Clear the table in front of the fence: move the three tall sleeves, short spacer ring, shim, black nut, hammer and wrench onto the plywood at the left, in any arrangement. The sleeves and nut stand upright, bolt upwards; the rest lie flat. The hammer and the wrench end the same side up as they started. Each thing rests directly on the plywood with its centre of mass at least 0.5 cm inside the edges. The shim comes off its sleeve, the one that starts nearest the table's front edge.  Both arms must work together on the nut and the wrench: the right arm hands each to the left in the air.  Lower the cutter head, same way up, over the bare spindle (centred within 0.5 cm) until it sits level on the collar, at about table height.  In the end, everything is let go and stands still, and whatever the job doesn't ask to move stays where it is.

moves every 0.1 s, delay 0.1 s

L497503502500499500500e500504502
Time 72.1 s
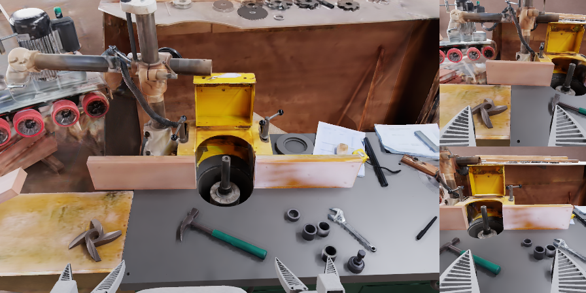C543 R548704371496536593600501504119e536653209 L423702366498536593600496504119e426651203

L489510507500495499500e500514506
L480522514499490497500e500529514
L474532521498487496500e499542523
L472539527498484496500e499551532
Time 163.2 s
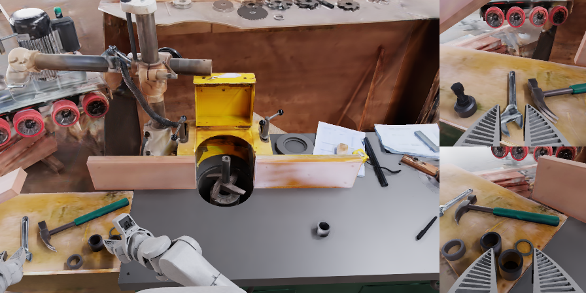C543 R418739411445561557571498570057e524693307 L347737395472557577594499534036e373661248

R559486490498503500500
R567497494499504500500
R568505496499504500500
R569509498498504499500
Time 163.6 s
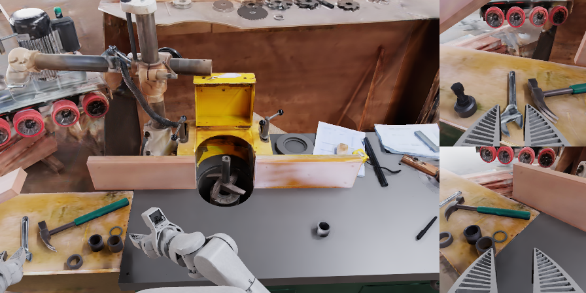C543 R443734412448560560575499566057e538698302 L347737395472557577594499534036e373661248

R568509499498503499500
R567509499498503499500e547501487
R568509499499504499500
R569506502500504500505
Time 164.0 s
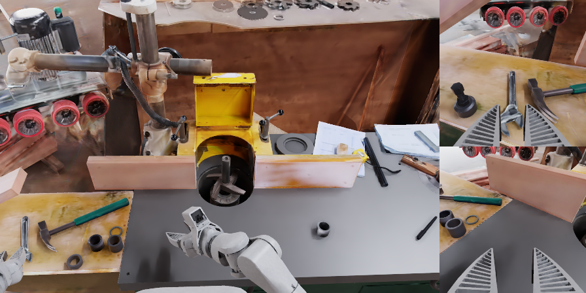C543 R467735415451562562578499562057e553699298 L347737395472557577594499534036e373661248

R567506500499503500505
R566506500499503500500
R565506500499504500500
R565507499499504500500
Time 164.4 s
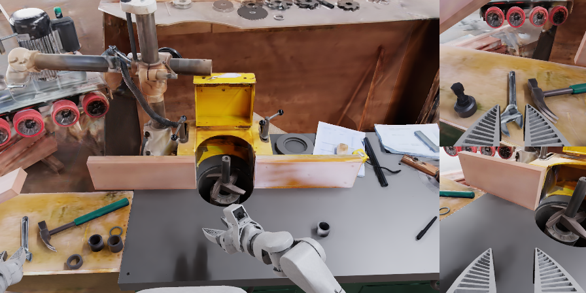C543 R496736418455561565582499558061e569696292 L347737395472557577594499534036e373661248

R565507499499503500500
R566508500498503500500
R566508500498504500500
R566506501499504500500
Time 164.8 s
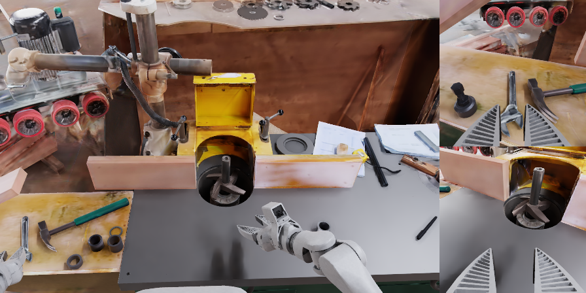C543 R526736422459562567585499552061e583690286 L347737395472557577594499534036e373661248

R565507500499504501500
R566507501499504501500
R565506501499504500500
R563505502499504500505
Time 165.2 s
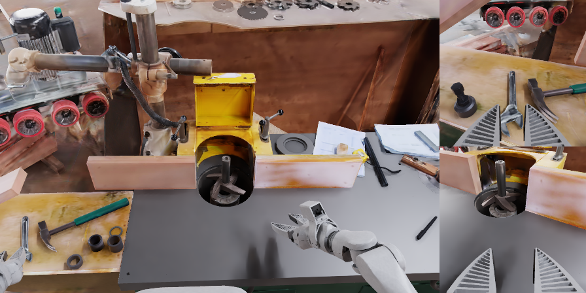C543 R554738425463562570588499547061e591684283 L347737395472557577594499534036e373661248

R561504502499503500505
R554503502500503500500
R549502503500503500500e504496503
R539502502e502498504
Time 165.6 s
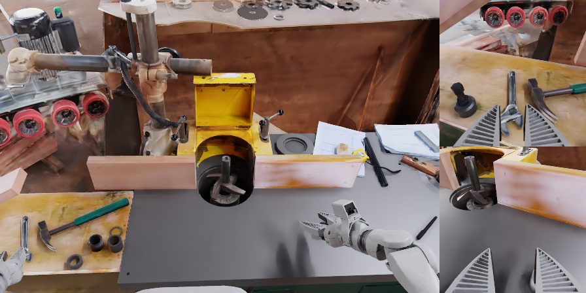C543 R573739426465562570590500544065e595681283 L347737395472557577594499534036e373661248

R532499504500503500500
R522497504
R515497503
R509497502
